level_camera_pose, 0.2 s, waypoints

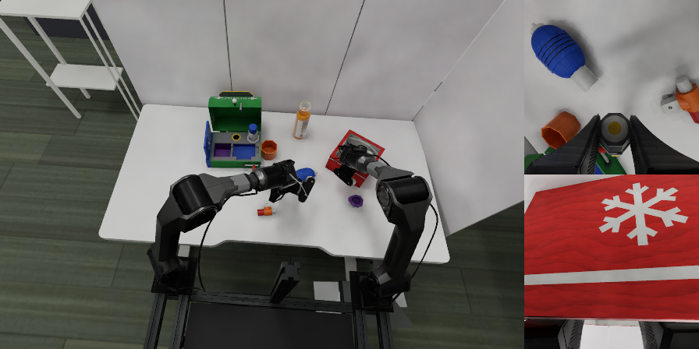R 386 896 547, 48 79 39, -67 4 74, 43. L 80 855 428, 3 94 34, -45 31 -83, 26. Camera 961, 2 88 48, 100 -2 0
R597724387548579539433504574043 L520714357503594534455531417026

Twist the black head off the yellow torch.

R595723386548579539433504574043 L523705359522593529489532406000
